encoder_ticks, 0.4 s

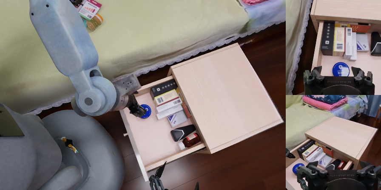R joints -112 77 71 137 19 -33 -38, 301 -318 493, 79 23 -57, 27 -96 -2, 103. L joints 153 78 -88 -111 -140 -11 -63, 376 -60 370, 40 -12 -91, -29 -96 0, 77. Camera 254 -193 1067, 20 21 -96, 74 -67 1
770,2928,2853,3604,2262,1675,1616,103,3787,2939,1050,789,458,1924,1328,77

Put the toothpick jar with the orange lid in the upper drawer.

770,2928,2853,3604,2262,1675,1616,103,3732,2745,1070,670,490,1925,1328,74
